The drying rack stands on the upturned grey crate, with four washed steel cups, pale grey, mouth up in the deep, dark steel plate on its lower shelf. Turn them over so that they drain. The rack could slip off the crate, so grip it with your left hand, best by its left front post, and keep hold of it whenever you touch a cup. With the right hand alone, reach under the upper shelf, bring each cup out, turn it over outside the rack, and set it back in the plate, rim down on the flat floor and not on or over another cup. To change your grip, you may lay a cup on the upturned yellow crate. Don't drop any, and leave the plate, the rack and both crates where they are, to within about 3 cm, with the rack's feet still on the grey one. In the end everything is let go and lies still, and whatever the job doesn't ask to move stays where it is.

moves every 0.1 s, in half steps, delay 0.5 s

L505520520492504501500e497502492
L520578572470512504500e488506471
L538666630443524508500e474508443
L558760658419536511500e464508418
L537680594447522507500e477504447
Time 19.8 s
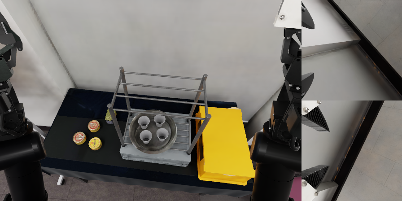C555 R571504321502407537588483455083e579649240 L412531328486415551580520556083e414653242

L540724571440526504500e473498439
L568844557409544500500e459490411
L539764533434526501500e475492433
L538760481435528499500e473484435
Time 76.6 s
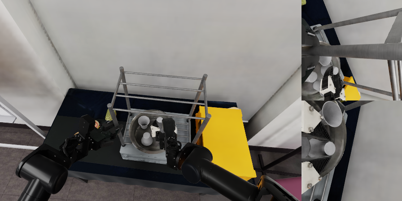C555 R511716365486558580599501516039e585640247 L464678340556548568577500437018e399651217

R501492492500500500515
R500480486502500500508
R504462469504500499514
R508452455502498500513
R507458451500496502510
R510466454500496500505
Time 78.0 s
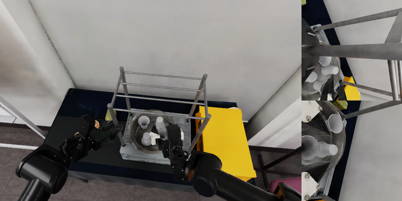C555 R513703352484557581598501519066e597637241 L464678340556548568577500437018e399651217

R508504473496494499500
R508506473496494499500
R506504483
R506504483498496498500
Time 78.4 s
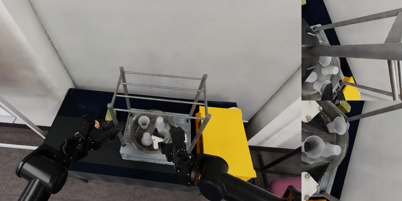C555 R515702347481558579597501523066e602634238 L464678340556548568577500437018e399651217

R505506479496494499500
R507506481496494499500
R508504485
R506504485498496498500
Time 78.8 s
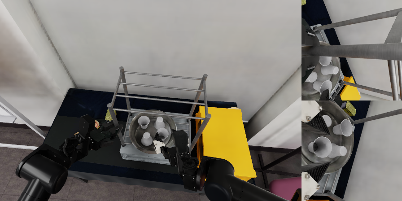C555 R516702342478560577596501527066e605632236 L464678340556548568577500437018e399651217

R504506483
R504504487498496498500
R503504490
R503504492
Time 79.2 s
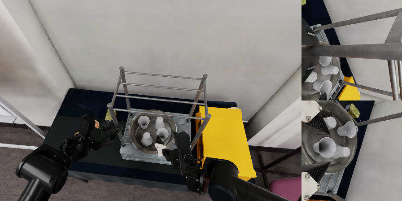C555 R517703339476562575595501530066e607630235 L464678340556548568577500437018e399651217

R503504492498498500500
R503504490
R505504491498498498500
R505506489498496498500
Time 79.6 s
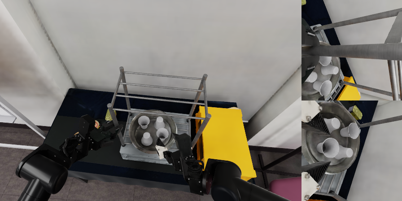C555 R517704336475563573595500532066e609629234 L464678340556548568577500437018e399651217

R505504491
R505504493
R501504494498498498500
R501508494
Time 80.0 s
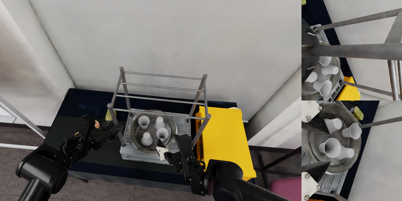C555 R518704335474564572594501533066e609628233 L464678340556548568577500437018e399651217

R503508495498496498500
R505508495
R508508497496498499500
R506508497
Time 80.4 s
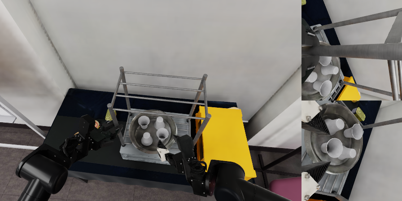C555 R518705333473565571594500535066e610628233 L464678340556548568577500437018e399651217

R506504501
R506502501
R504502501
R504502501
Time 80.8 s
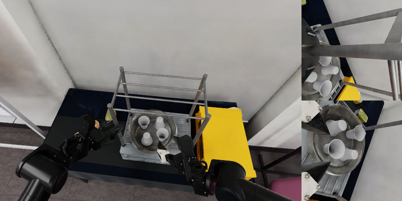C555 R518706332472567569593501537066e610627233 L464678340556548568577500437018e399651217

hold
hold
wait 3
R497506505
R493512511
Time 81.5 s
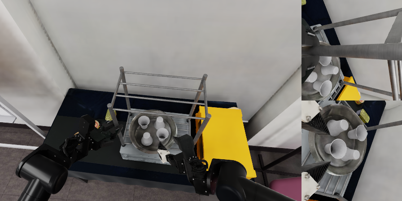C555 R519707332472568568593501537066e611627233 L464678340556548568577500437018e399651217

R490516516
R488518516
R488516518
R488516516
R488516518
R488516518
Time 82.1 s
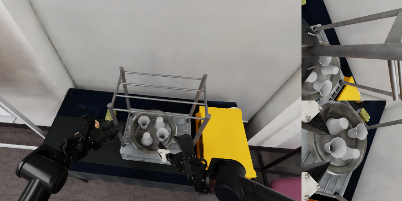C555 R519709334472568568593500537066e610627234 L464678340556548568577500437018e399651217

R488516518
R488516518
R488516518
R488516516
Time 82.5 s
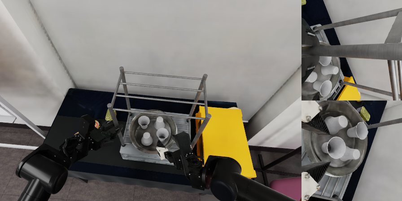C555 R517712337472568568593501537066e607630236 L464678340556548568577500437018e399651217

R488514516
R488514516
R489508512
R493506507
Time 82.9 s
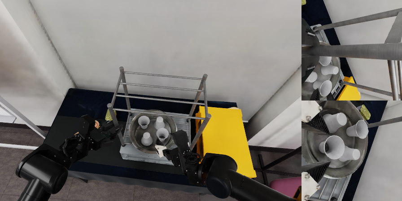C555 R516716341472568568593501537066e604631238 L464678340556548568577500437018e399651217

R494502503500500500460
R496500501500500500460
R496498499500500500460
R496500499500500500460
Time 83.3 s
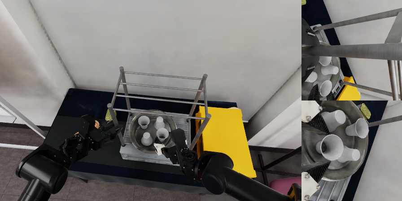C555 R515719344472568568593501537066e601633240 L464678340556548568577500437018e399651217

R495490495500498500460
R495480493502498502460
R500462482
R506452471504500501490
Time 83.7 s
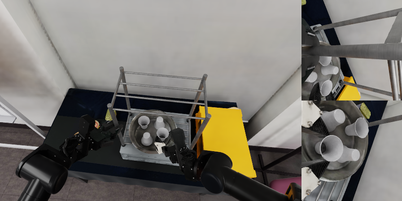C555 R515719345473568568593500537054e601633240 L464678340556548568577500437018e399651217

R507442451506496503490
R512438438506496503490
R514438429506496503490
R512436426508496503490
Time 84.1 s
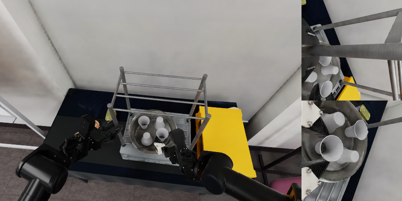C555 R514717343472567569593501537054e602632239 L464678340556548568577500437018e399651217

R518440423508496503490
R515446417506494503490
R517448419505494503490
R515450419505494503490
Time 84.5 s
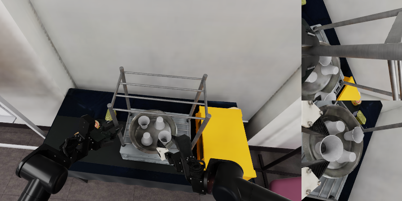C555 R516706333469564571592500539054e610627232 L464678340556548568577500437018e399651217

R514462438
R509476450500498502490
R505486477
R501498490
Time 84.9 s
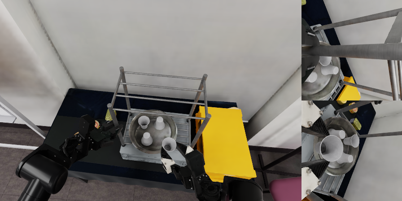C555 R519693319466558574591500542054e619619221 L464678340556548568577500437018e399651217

hold
R498498498
R498498498
R498498498
